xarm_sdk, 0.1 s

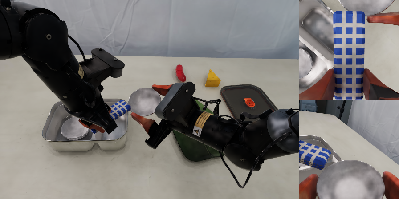R 318 -5 152, 63 75 -20, 77 -56 30, 77. L 258 95 157, 16 -17 -97, -71 -71 1, 33. Camera -7 -6 485, 71 -1 -70, 1 -100 2
right.set_servo_cartesian([317.5, -5.1, 151.9, 123.3, -68.7, 108.9])
right.set_gripper_position(663)
left.set_servo_cartesian([258.5, 95.4, 157.4, 179.7, -13.7, -45.0])
left.set_gripper_position(285)

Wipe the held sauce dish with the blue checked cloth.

right.set_servo_cartesian([317.4, -4.8, 151.9, 122.8, -68.5, 109.0])
right.set_gripper_position(558)
left.set_servo_cartesian([265.6, 91.5, 149.3, 179.4, -14.5, -45.3])
left.set_gripper_position(168)
